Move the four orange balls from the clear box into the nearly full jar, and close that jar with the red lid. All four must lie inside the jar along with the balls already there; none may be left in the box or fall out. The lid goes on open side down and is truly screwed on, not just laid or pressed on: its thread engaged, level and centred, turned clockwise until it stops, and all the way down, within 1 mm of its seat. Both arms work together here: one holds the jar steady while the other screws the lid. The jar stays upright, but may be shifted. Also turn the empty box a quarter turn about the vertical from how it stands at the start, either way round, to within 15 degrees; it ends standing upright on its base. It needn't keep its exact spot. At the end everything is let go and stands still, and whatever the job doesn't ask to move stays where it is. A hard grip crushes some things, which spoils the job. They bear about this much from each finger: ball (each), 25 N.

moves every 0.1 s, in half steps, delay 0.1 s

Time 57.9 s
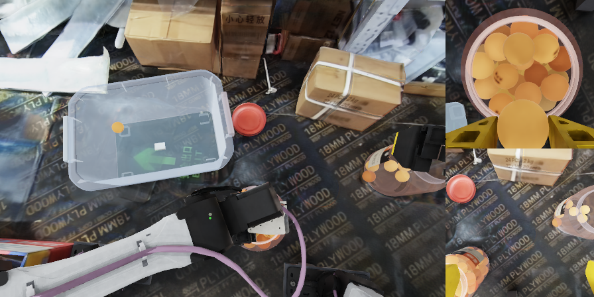C575 R584595278506589545599500488094 L515649250535594500502499400038

hold
L509506493487504507500
L521512488473508515500
L526518479464512522500
L515524472456514526500
L501526468457514528500
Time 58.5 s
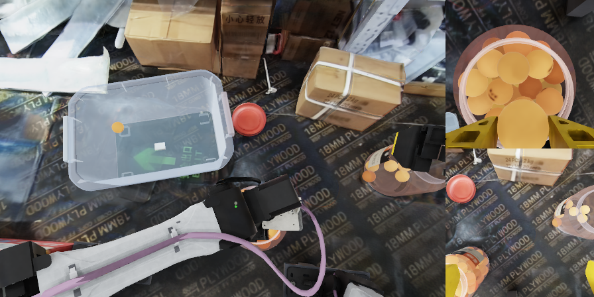C575 R584595278506589545599500488094 L523650249531595490499490401038

L495526466457512528500
L487530467462510524500
L481532470470508519500
L476534476479506514500
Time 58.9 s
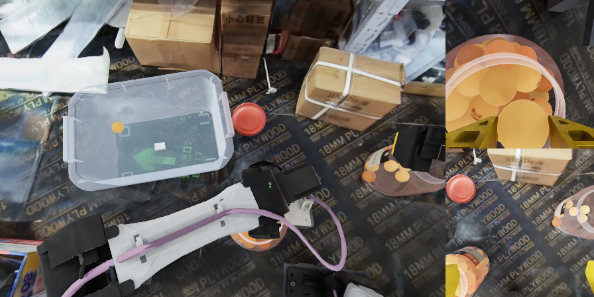C575 R584595278506589545599500488094 L526655247520594473496473404038

L478530482485504510500
L481528488489502507500
L481524490491502507500
L481526492493502507500
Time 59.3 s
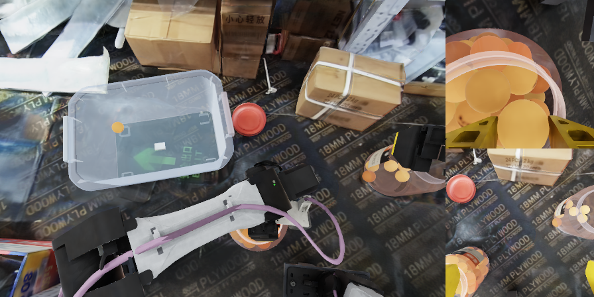C575 R584595278506589545599500488094 L526658246518593468496469405038

L479530492493500507500
L477534492493500507500
L475536490493500507500
L477534490493500507500
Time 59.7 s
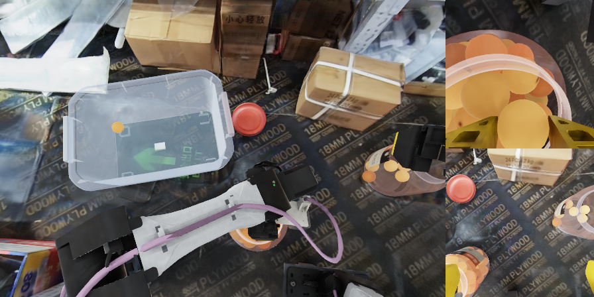C575 R584595278506589545599500488094 L526660246518593468495469405038

L479528492493500507500
L479520492493500507500
L479518492493500507500
L479518492493500507500
